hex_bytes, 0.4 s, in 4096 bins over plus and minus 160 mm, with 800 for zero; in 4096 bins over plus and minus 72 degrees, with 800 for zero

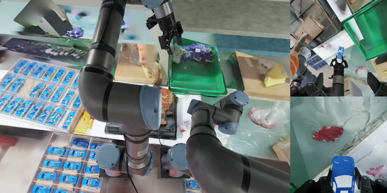R 373 902 394, -14 98 16, -76 0 -65, 46. L 148 542 588, 39 87 -31, 62 -1 78, 88. Camera 966, 0 86 51, 100 0 0

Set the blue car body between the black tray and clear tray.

5AA72166D7F47FF7CEEEA800800800800800800000
